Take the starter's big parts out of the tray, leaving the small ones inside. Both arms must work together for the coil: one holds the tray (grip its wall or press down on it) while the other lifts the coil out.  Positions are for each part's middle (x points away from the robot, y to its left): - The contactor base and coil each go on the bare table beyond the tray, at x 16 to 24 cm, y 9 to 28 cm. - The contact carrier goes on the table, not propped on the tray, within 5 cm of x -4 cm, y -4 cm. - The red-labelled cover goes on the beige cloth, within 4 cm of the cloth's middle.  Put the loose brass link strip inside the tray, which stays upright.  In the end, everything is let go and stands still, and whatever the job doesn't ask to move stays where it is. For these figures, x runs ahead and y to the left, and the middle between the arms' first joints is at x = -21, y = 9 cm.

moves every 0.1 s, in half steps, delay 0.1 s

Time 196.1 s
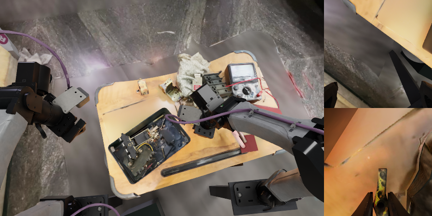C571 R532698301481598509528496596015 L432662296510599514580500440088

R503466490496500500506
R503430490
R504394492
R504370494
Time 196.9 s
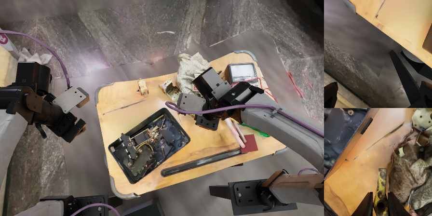C571 R530676303479597512528494596015 L432662296510599514580500440088

R475476453492454494500
R467484456492448496500
R457494454490444499500
R453498455490442499500
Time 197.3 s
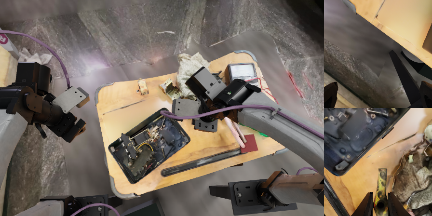C571 R526673299481598507508495600015 L432662296510599514580500440088

R453498455490442501500
R451496455492444500500
R451494455492444500500
R451494455492444500500
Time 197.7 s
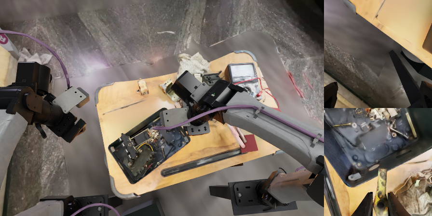C571 R518673295481598501481496598015 L432662296510599514580500440088

R455498457490444501500
R459500456490444499500
R465508458490446499500
R469516458490446499500
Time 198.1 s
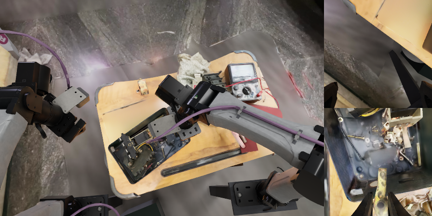C571 R510674291482598495456496590015 L432662296510599514580500440088

R480536463490462499500
R486548469490476499500
R488546475492486500500
R495546476492492500500
